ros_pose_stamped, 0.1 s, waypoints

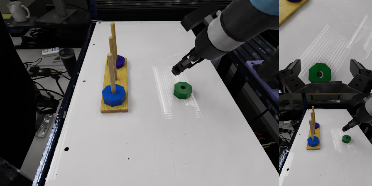R 417 72 115, 21 -50 -84, -80 -58 14, 85. Camera 579 467 411, -4 -69 -72, -100 6 0
pose: {position: {x: 0.4174, y: 0.0719, z: 0.1150}, orientation: {x: 0.862, y: -0.420, z: 0.213, w: 0.186}}
gripper: {position: 0.0849}

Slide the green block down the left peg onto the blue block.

pose: {position: {x: 0.3923, y: 0.1126, z: 0.0708}, orientation: {x: 0.820, y: -0.434, z: 0.324, w: 0.185}}
